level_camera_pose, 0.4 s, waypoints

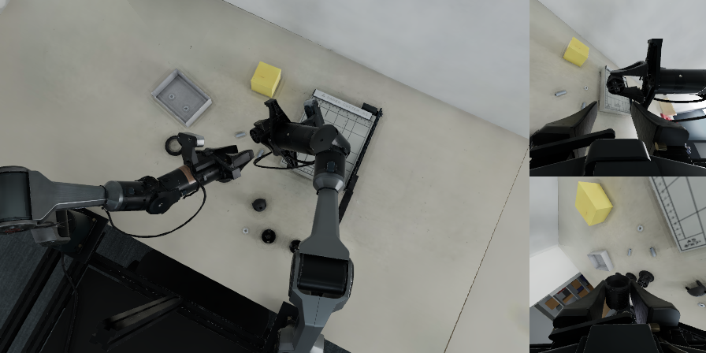R -2 948 291, -59 73 33, 31 59 -74, 37. L -55 935 237, 76 41 50, 62 -70 -36, 53. Camera 1101, 0 98 19, 100 0 0
R499737323441573533531559426037 L486734309576541550562430464053

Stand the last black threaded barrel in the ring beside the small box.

R499737323441573533531559426023 L495735320574534558560427468054
